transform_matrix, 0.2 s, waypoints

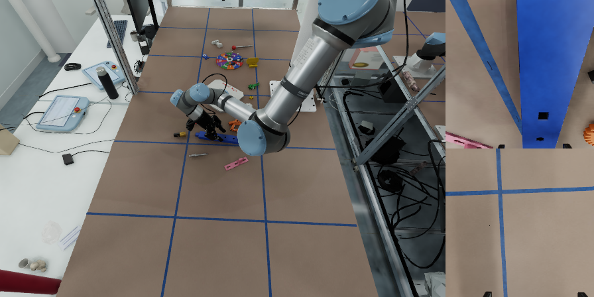R 449 -847 226, -2 -9 -100, -6 -99 9, 88. L 413 371 55, -69 14 -71, -20 -98 0, 61. Camera 383 1114 1006, 2 -57 -82, -100 -4 0
right matrix: 0.998 -0.056 -0.016 0.449 -0.057 -0.995 -0.087 -0.847 -0.011 0.088 -0.996 0.226; gripper: 0.088
left matrix: 0.695 -0.197 -0.691 0.413 -0.137 -0.980 0.142 0.371 -0.705 -0.004 -0.709 0.055; gripper: 0.061

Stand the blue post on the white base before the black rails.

left matrix: 0.693 -0.198 -0.693 0.412 -0.139 -0.980 0.141 0.367 -0.707 -0.002 -0.707 0.055
